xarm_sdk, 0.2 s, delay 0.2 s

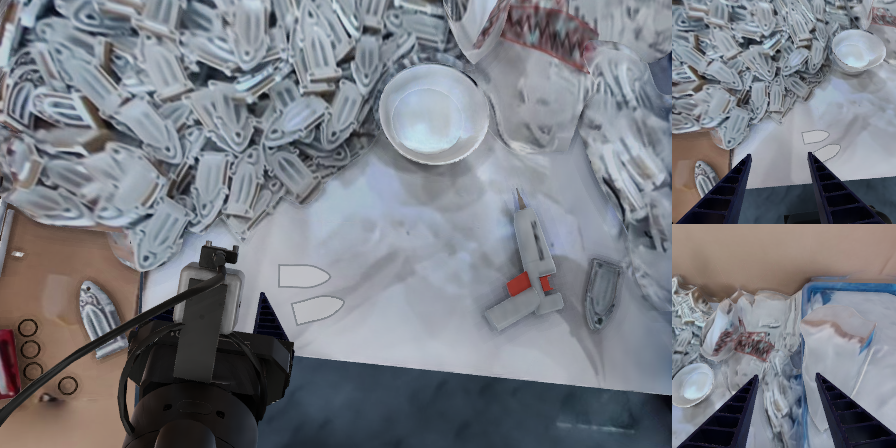R 439 -225 276, 81 11 -58, 12 -99 -3, 58. L 238 238 135, 73 -7 -68, -6 -100 4, 58. Camera 144 235 832, 23 -12 -97, 8 -99 14
right.set_servo_cartesian([438.9, -225.0, 275.8, -177.2, -54.4, 4.5])
right.set_gripper_position(479)
left.set_servo_cartesian([237.6, 237.6, 134.7, 176.3, -47.2, -0.7])
left.set_gripper_position(473)

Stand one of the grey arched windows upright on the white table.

right.set_servo_cartesian([438.8, -224.7, 275.5, -177.8, -54.3, 5.1])
right.set_gripper_position(244)
left.set_servo_cartesian([229.4, 270.6, 112.9, 174.3, -33.7, 9.2])
left.set_gripper_position(384)
